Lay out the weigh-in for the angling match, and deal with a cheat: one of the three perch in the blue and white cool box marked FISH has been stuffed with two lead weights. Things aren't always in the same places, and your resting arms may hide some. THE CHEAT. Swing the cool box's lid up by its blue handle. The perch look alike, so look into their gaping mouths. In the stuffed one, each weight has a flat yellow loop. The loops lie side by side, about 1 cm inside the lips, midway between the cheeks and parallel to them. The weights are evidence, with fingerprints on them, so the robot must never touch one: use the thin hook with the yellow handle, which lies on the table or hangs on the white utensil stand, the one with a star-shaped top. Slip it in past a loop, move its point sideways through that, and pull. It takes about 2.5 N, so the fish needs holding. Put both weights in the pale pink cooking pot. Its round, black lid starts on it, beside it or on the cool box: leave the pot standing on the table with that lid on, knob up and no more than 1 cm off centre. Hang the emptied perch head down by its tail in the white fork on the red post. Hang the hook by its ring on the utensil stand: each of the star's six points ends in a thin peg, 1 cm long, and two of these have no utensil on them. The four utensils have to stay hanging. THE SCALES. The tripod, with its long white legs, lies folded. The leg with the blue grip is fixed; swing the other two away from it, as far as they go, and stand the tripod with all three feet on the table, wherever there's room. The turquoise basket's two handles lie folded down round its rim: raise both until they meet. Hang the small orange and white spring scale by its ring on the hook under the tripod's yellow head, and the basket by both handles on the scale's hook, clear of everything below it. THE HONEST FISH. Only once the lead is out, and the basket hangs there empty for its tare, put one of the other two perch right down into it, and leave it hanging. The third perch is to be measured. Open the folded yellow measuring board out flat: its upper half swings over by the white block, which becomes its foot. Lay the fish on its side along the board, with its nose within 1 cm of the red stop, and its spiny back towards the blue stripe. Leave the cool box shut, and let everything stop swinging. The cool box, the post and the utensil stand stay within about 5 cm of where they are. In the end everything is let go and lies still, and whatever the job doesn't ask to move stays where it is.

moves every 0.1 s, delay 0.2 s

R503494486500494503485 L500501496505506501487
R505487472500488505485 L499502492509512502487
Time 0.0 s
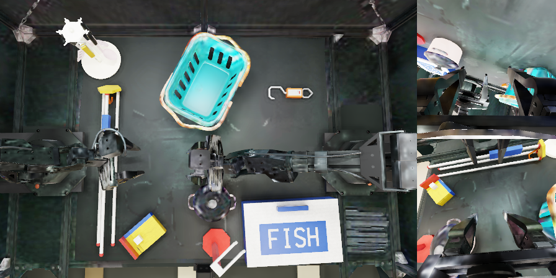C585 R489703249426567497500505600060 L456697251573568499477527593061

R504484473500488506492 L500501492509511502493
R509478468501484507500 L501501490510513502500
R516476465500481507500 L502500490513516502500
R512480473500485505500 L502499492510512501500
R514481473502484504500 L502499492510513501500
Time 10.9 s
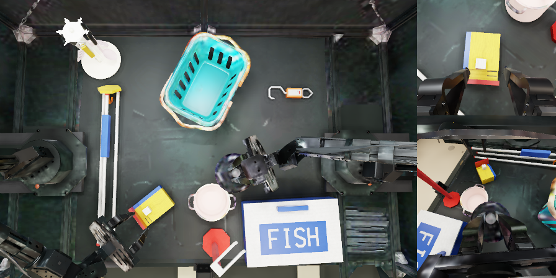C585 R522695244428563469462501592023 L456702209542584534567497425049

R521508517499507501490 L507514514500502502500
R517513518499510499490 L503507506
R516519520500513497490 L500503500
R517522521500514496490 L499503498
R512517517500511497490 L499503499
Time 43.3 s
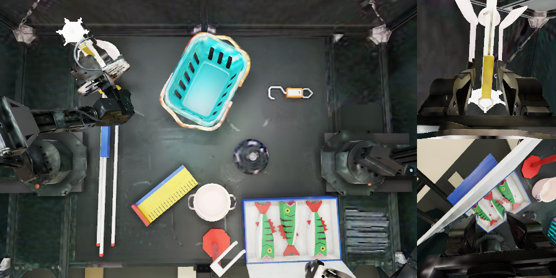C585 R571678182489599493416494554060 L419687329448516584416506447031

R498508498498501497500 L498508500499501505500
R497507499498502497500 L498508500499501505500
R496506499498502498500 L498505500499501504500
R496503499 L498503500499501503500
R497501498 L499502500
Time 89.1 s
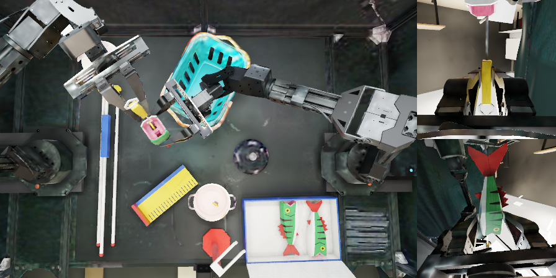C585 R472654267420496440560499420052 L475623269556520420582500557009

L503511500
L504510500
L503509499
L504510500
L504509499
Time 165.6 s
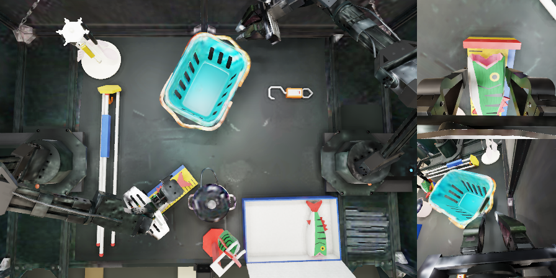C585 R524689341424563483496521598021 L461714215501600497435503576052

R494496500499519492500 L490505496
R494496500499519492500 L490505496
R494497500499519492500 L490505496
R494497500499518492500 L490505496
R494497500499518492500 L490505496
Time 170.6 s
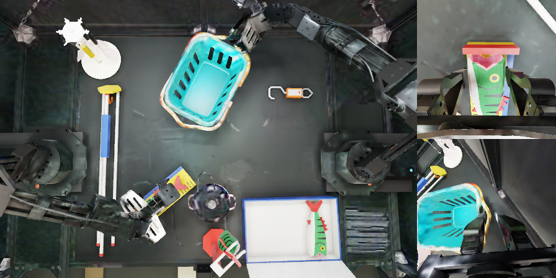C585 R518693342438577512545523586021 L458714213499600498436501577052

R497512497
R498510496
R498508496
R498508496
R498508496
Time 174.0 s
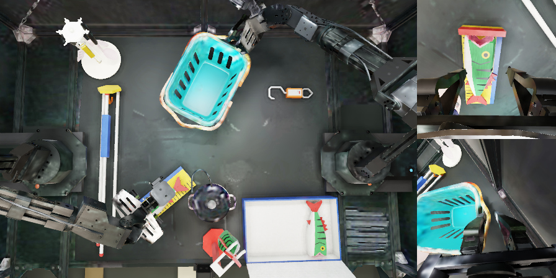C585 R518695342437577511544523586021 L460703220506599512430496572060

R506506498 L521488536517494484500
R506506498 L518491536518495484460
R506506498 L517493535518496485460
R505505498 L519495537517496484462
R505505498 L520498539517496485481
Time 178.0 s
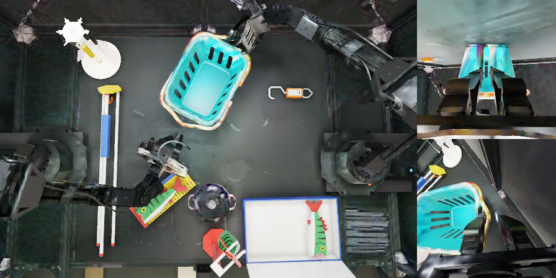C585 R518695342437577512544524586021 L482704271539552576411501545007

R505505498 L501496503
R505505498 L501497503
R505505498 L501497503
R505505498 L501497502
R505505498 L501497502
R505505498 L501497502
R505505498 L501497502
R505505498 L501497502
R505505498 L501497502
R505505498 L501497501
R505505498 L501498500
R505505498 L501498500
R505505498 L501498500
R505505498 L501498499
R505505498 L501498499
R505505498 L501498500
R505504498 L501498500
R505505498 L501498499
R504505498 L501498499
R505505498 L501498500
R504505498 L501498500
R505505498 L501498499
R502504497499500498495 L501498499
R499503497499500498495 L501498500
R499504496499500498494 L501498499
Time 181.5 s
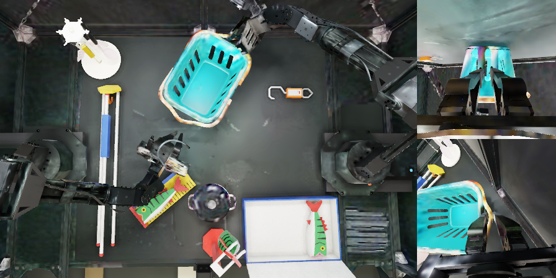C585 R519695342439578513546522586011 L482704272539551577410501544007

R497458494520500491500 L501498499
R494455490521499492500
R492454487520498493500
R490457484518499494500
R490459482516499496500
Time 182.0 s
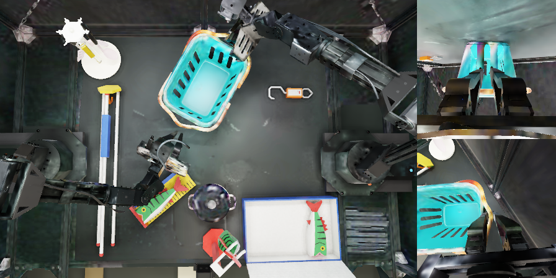C585 R517685338452582532545491589011 L482703272539551577410501544007

R487462477510499499514 L503501505
R486465475505500501500 L505501511
R483471471496500506496 L507503516
R480472469488500510494 L509504517
R479476466484501512495 L510505517
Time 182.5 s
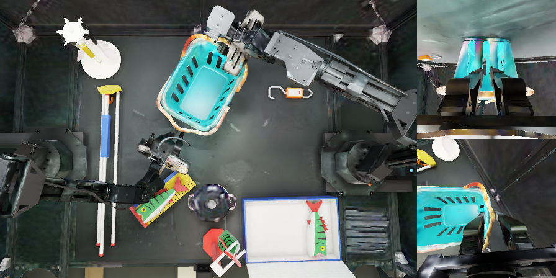C585 R512676329457580541544479588021 L483703274539551577410502544007

R477478464485501512500 L510506517
R481481470490501509500 L508491511498502502500
R485483478495500507500 L504475507497501503500
R491484486499500505500 L503470503496500501500
R492485489500501505500 L504466505494499501500
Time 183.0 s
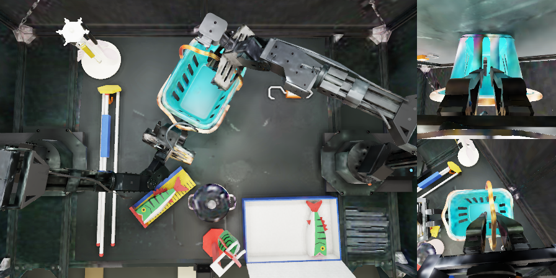C585 R504673314449583524545502589015 L486700281539553576411499546007

R492485489500501505500 L506465508492499502500
R493488490500501504500 L506468508493499501500
R497475493500500503505 L510465515493499500500
R498464493500499502505 L514458525492498501500
R512457490500499503500 L519455538491497501500
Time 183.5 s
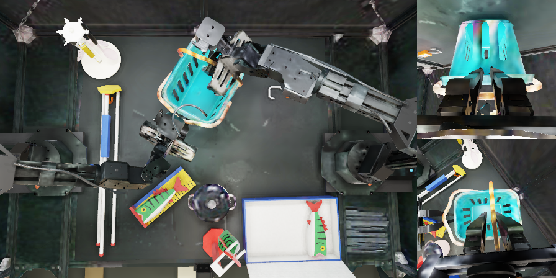C585 R503671312448582525547504588017 L488688281537562569412498548007

R524458484500498503500 L521457546491496500500
R530467478499497503500 L521465547492496499500
R531480474498496501500 L520473548494495498500
R529488473497496501500 L520480547495496499500
R521488485 L516493532495498500500
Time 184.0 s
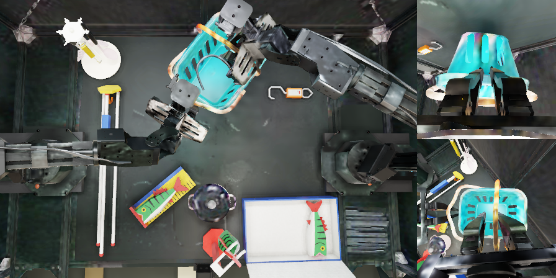C585 R514657311447581526548504588021 L494674296532572561412500547006

R512489497 L516499518496500500500
R506494502 L514502513497500500500
R504495503 L514502514497500500500
R504494503 L505498502
R504494504 L499495490
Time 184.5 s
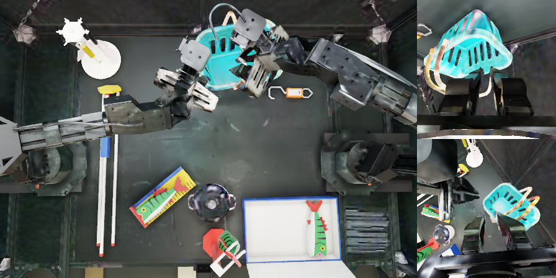C585 R519655306446581523545505589020 L499673306530576557411501545006

R504494504 L497492482
R503494504 L499492485
R503494503 L499493486
R503494503 L498494487
R503494503 L497494488
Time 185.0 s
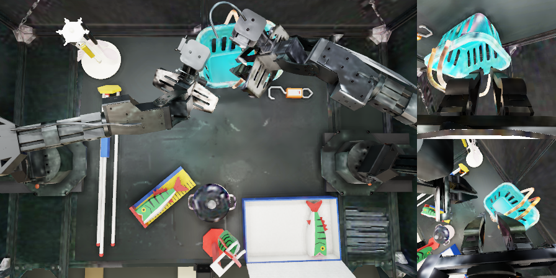C585 R519655306446581523545505589020 L497671303529577557410501544006

R503494503 L498495487
R503494503 L499495488
R503495504 L499496488
R502497503 L499496489
R501498501 L500496491
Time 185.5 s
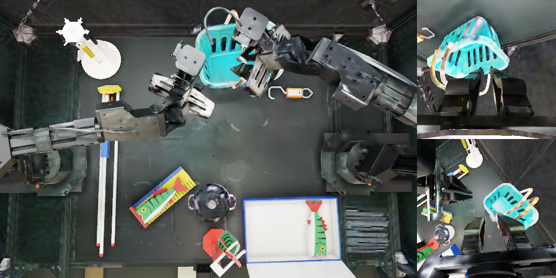C585 R519654307445580523546505589020 L495670300529577557410501544006

R500499500 L501497493
L502498495
L502498496
L503498496
L503498496
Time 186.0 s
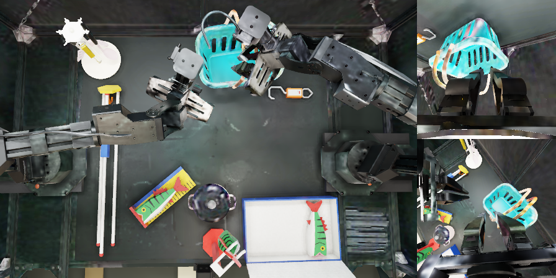C585 R519654307445580524546505589020 L494669299529577557410501544006

L503499496
L503499496
L503498496
L503499496
L503498496
L503498496
L503498496
L503499496
R490504497500496502510 L504500481499502499534
R481507493500492503510 L504502466497502499534
R474512491500489504506 L503504455496503499522
R478512492500491502500 L502503465497502499505
R478512490500491503500 L498504467497501499500
R476512488500489504500 L494506465497500500500
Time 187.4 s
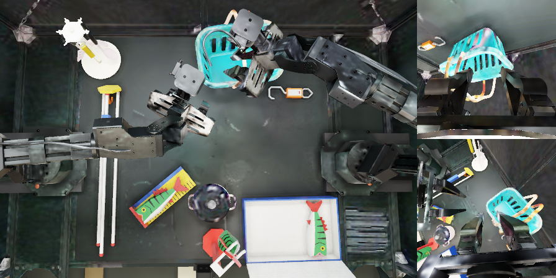C585 R514656306439577519537506593030 L496670287531579554411503546040

R473514488500488504500 L492508459496501500500
R480513490499491502500 L495507466497502500500
R479512489499491503500 L489509470497500501500
R477512488500489504500 L482511471496498502500
R474512488500488505500 L477513467496498502500
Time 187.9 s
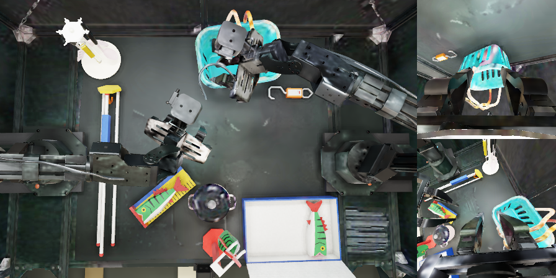C585 R506659303433573511523507597030 L493673273531581550411505546040

R480509489500491504500 L484510473497499502500
R479509489499491504500 L478512481497497503500
R476510488500490505500 L470516487496495503500
R473512485500488505500 L464518487495494504500
R478508487500491504500 L474514489497496503500
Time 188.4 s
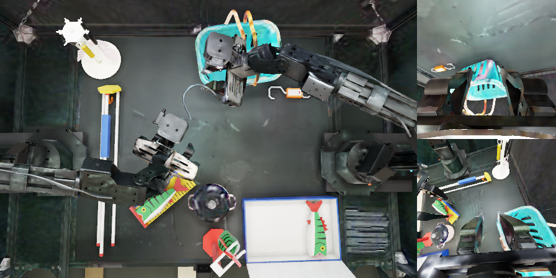C585 R498664299427568501508507599030 L483677263525585547409505540040

R478509487499491504500 L473515494497496504500
R475511485500490505500 L467517499496494504500
R472513483500488506500 L462519501495493505500
R478509485499491505500 L471514501497494504500
R477510485499491505500 L470514503496493504500
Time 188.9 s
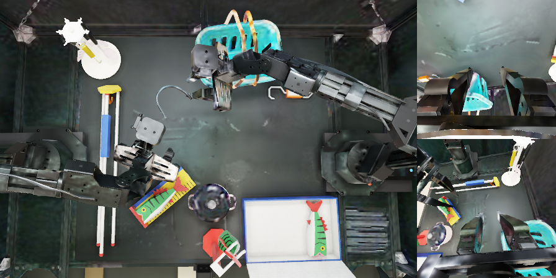C585 R489668295423563490492505600030 L469683260518589543406503533040

R474512483499490505500 L465516504495492503500
R470514480500488506500 L460517505493491503500
R477510482499491505500 L470514504495493503500
R476511482499491505500 L470512499493493502500
R473512481500490505500 L465512493491493501500
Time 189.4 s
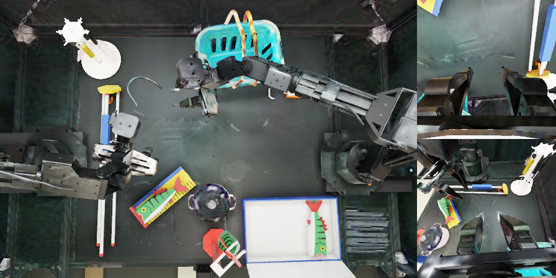C585 R480674290420557480479504598030 L455687261511592537403502523040

R469516479500488506500 L461512490490492501500
R476512481499490504500 L470511493492493501500
R486505486499494503500 L470512493493493502500
R493499491499497501500 L465513492493492503500
R496498493 L462514491493492503500
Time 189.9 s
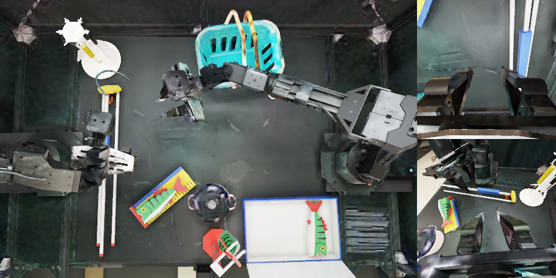C585 R471679286420552471467501594030 L442690258510596526401506514040

R497499493 L470512492494493503500
R497499493 L478517495496495504500
R497499493 L483521498498496505500
R497499493 L486521500499497504500
R497499493 L489518500499497504500
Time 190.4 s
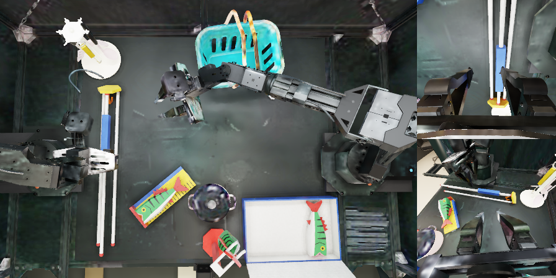C585 R471679286420552471467501594030 L430694255507598519400506504040

R497499493 L491516500499497504500
R497499493 L492514501500497504500
R498499495 L492513501500497503500
R499499498 L492513501500497504500
L492513501500498504500
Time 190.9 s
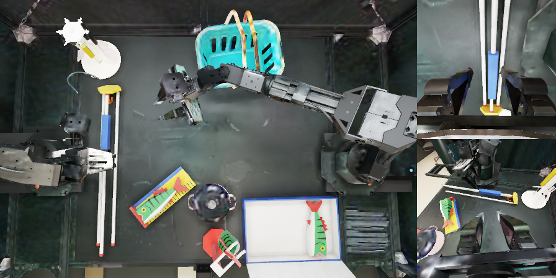C585 R470679284420552470466502594030 L427699255505598518400505501040

L493512501500498504500
L494510501500498503500
L495508501500498503500
L496506500500499503500
L497506500500499503500
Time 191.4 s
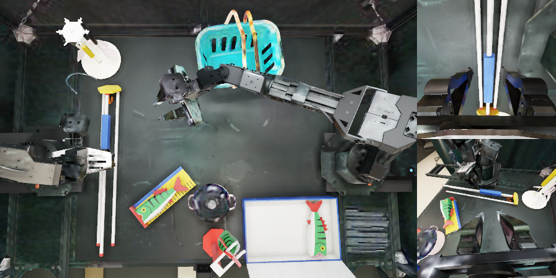C585 R470679284420552470466502594030 L425701255504598518400504500040

L497506500500499503500
L497506500500499503500
L496505500500499503500
L496506500500499504500
L498504501500499503500
L498504500
L499503500
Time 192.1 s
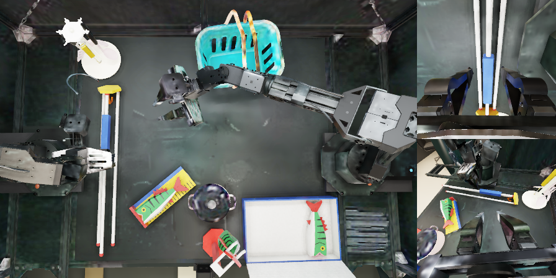C585 R470679284420552470466502594030 L425702255503598518400503500040

L498503500
L498503500
L499503500
L499503500
L499503500
L498503500
L498503500
L499502500
L498502501
hold
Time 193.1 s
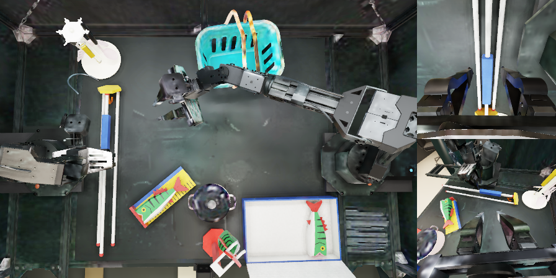C585 R470679284420552470466502594030 L425702255502598518400502499040

hold
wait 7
L500508503
L501515506
L501513506
L501512504
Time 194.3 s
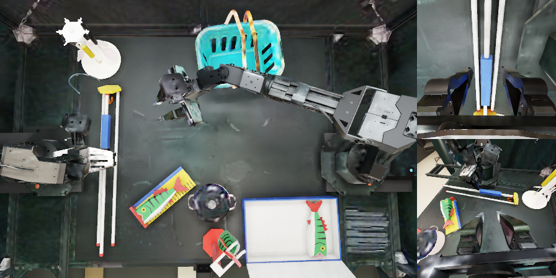C585 R470679284420552470466502594030 L425705256501598518400501499040

L500513501
L500513500
L500511500
L500509500
L500507500
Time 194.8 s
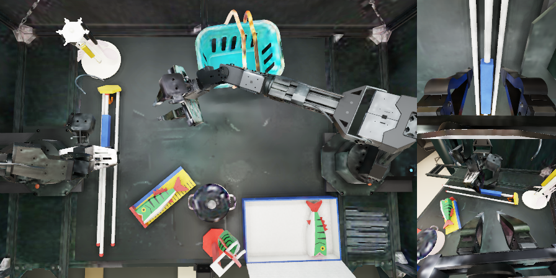C585 R470679284420552470466502594030 L425710257501598518400501499040

L499508500
L500508500
L500506500
L500503500
hold
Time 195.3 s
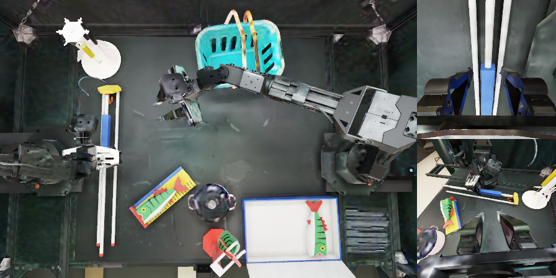C585 R470679284420552470466502594030 L425714257501598518400501499040

hold
hold
hold
hold
hold
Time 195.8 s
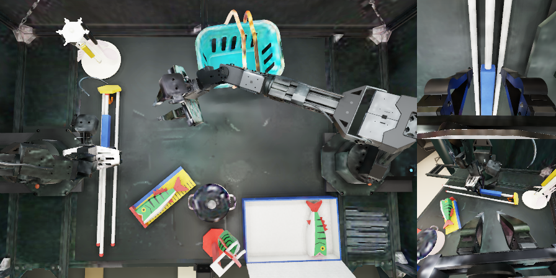C585 R470679284420552470466502594030 L425714257501598518400501499040

L500500502500500499487
L500500504500500500487
L500500506500500500492
L500500508
L501500505500500500473
L500500503500500500473
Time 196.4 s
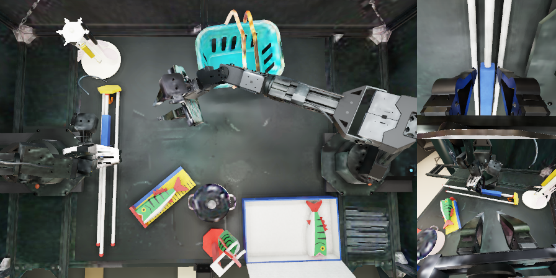C585 R470679284420552470466502594030 L425714259501598518400502499028

L500499501500500500480
L500499501500500500480
L500500501500500500480
R498486493497497506500 L501476501
R496472485494494512500 L501453501
R496462481491492516500 L508438501503503495490
R497457480490492517500 L514435500506506492490
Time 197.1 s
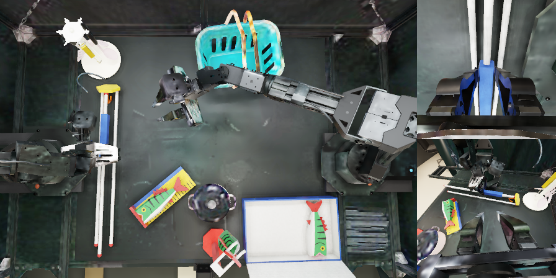C585 R469676281418546465462503593030 L424708259500598519400501499021

R500455481490491518500 L517440500509510490490
R502453481490491518500 L518444501511511490490
R504453482491492518500 L516448503512511490490
R505453483491492518500 L515450505512511491490
R506453482491492519500 L514452506513511491490
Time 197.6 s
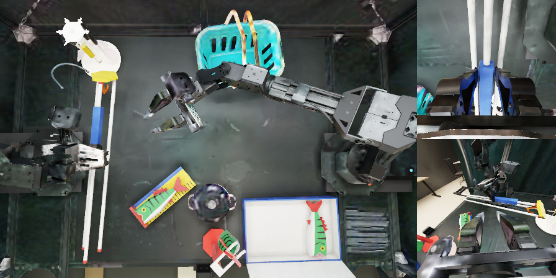C585 R468661272416519449449506586030 L429684260514594530401511512021

R508454480491491519500 L514453507514511491490
R509453478491491519500 L515453507514511491490
R510453476490491518500 L516454507514511491490
R508465483494494513500 L516454507514510491490
R505478491498497507500 L517454506514510491490
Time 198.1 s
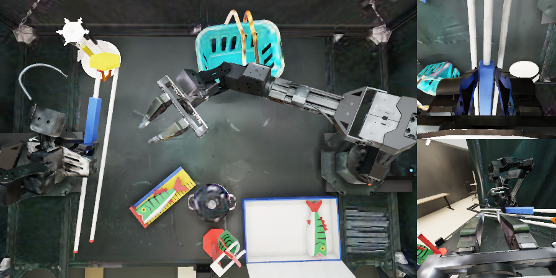C585 R470645264422490438437505578030 L433666263530584545406518530021

R504486498500500504500 L518453504515511491490
R503488500501500503500 L519453503514510490490
R503488499 L521453502514510490490
R504489499 L521454502514510490490
R504490499 L522455500515510490490
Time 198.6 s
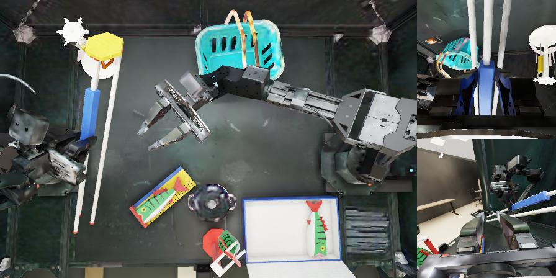C585 R470642262424485437436504576030 L440648265547569556414520547021

R504490499 L523456498515510490490
R504489499 L526458495515510491490
R503489500 L527461494515510492490
R503492500 L519473495510507494490
R501496501 L519478494510507496490
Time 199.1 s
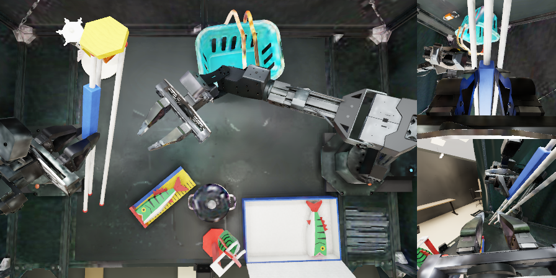C585 R471640262424484436435503576030 L449633265562550561424517562021

R501497501 L520481492510507497490
R501497501 L521481492510507497490
R501497501 L514485494506505498490
R501497501 L513489495506504499490
R501497501 L513492496506504499490
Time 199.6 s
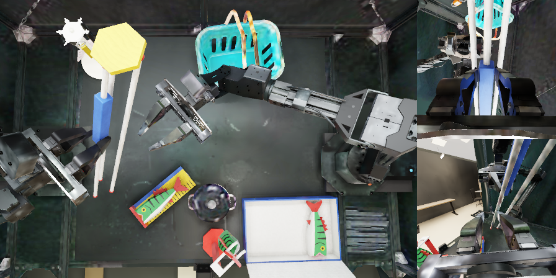C585 R471640262424484436435503576030 L455628263568541561430511570021

R501497501 L513493497506503499490
R501498501 L511494498505503500490
L510495499505502500490
L510495498505502500490
L510494499505502500490
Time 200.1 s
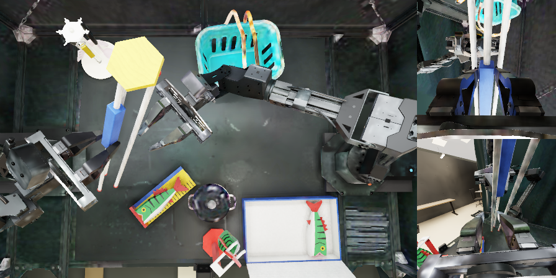C585 R471639262425484436435502576030 L460627261571537560434506575021

L507494500504502500490
L504494501
L502493501
L502493502
L502494502
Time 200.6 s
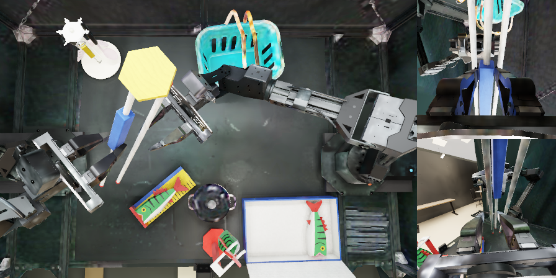C585 R471639262425484436435502576030 L462628261572536560435502576021

L502494501
L502494501
L502494501
L501494502
L501493502
L501494502
L501494501
L501494501
L501494501
L501494501
L501494501
R494499497501500502500 L501490501
R488497496503500503500 L501486501
R489499496502500502500 L501489501
R488503492 L500493501
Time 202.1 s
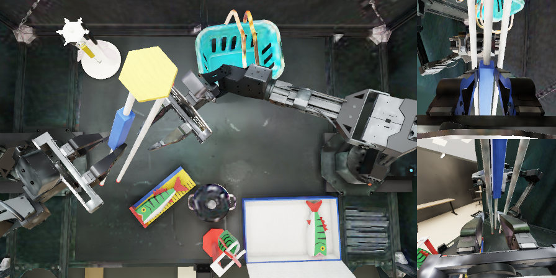C585 R470637262425483437436499577030 L463626261572535560436501577021

R487505489 L500497501
R487506488 L500497501
R488506490 L500497501
R489506491 L500497501
R491505493 L500497501
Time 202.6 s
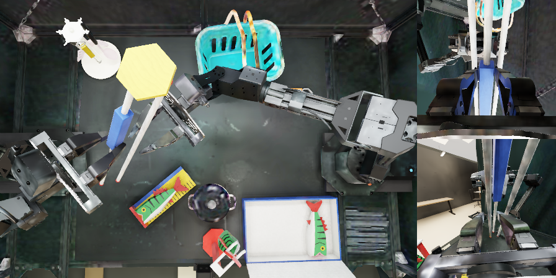C585 R466636259425483436436496577030 L463625261572535560436501577021

R491506492 L500497501
R491506492 L500497501
R492507493 L500497501
R494507494 L500497501
R496507496 L500497501
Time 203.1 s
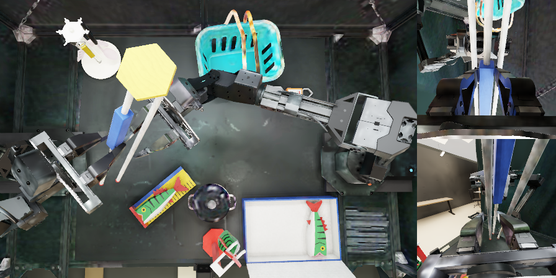C585 R464635258425483436436496577030 L463625261572535560436501577021

R496507497 L500497501
R496507497 L500497501
R496507497 L500497501
R496507497 L500497501
R497506497 L500497501
R497506497 L500497501
R497506497 L500497501
R496507497 L500498501
R496507497 L500498501
R497505496 L500498500
R497504496 L500498500
R498505497 L500498500
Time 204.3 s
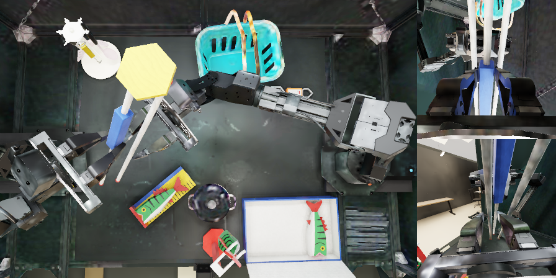C585 R464636257425483436436497577030 L463625261572535560436501576021

R498505497 L501498500
R498505497 L501498500
R498505497 L500498501
R498504497 L500498501
R498504498 L500498501
R498503499 L500498501
R499502499 L500498500
L500498500
L500498501
L500498500
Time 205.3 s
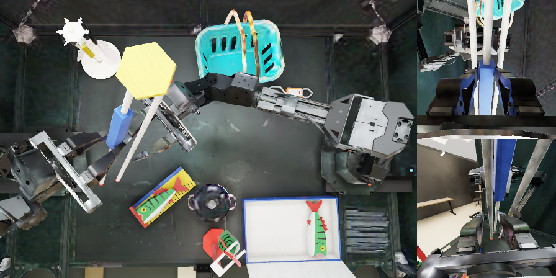C585 R463637256425483436435498576030 L463625261572535560435501576021

R500500500500500500476 L500498500
R500500500500500500476 L500498500
R500500500500500500488 L500498500
L500498500
L500498500
hold
